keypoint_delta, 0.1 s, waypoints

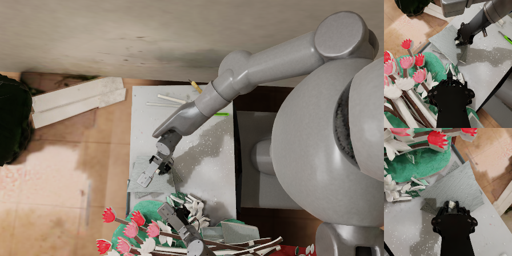R -141 1226 11, -26 89 -38, -82 1 57, 22. L -68 1132 -137, -39 82 42, 74 1 68, 0. Camera 1283, 0 99 15, 100 0 0

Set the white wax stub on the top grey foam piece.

R500501498486500512517500491 L500500500
